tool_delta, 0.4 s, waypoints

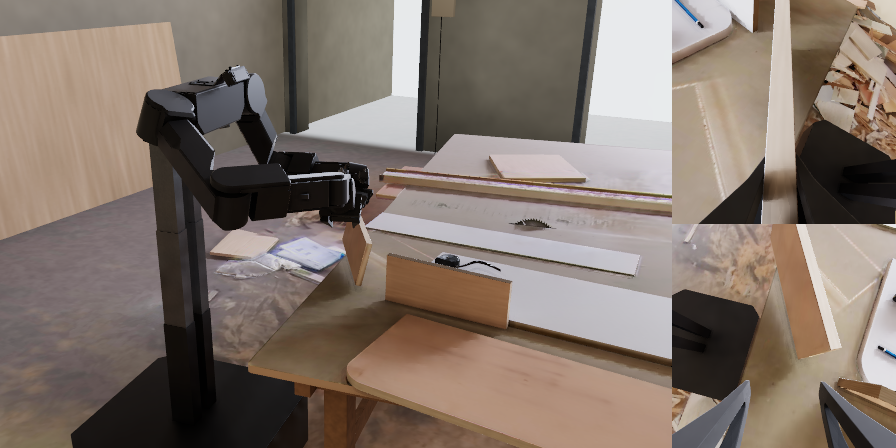R 17 620 1703, 8 79 61, 99 -1 -12, 54. L 56 706 1999, -4 59 -81, -97 -23 -12, 17. Camera 829, 0 34 94, 100 0 0

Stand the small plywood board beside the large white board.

R532517530504497497502 L520498507500503517483
